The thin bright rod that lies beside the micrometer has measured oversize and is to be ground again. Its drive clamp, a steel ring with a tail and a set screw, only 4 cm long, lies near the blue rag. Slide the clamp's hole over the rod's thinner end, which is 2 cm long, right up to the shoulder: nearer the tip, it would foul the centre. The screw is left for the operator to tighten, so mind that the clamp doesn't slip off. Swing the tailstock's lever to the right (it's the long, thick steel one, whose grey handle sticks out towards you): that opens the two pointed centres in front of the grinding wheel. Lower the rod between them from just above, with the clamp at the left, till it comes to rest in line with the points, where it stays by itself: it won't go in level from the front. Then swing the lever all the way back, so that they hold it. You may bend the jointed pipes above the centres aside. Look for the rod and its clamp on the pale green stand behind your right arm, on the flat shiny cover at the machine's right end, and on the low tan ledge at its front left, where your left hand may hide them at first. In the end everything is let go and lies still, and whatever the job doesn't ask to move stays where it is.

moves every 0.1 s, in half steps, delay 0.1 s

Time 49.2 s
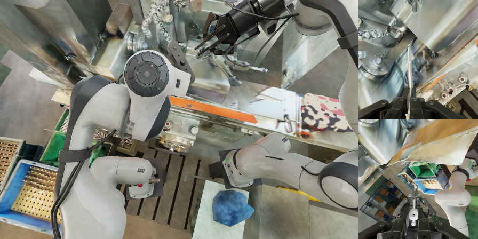C571 R512605338422558478555549433016e607601245 L481629332494583555548551428005e441619191

R443548527486506501490 L530518521493494483495
R452554526486504501490 L521520518493494485495
R456556522486504501490 L513520515493494485495
R458554522488504501490 L511520515493496485495
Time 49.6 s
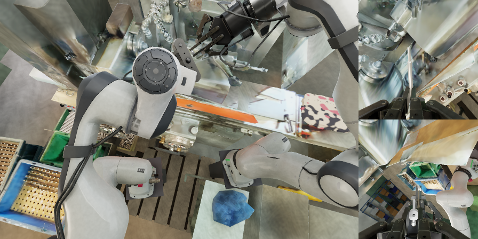C571 R508607338422558478555548432016e606600246 L484628332494583555549550429005e441618193

R458554520490504501490 L509522515493496485495
R460548521490504501490 L509522515493496485495
R460548519490504501490 L505520514493496487495
R460548519492504503490 L501516512495496492495
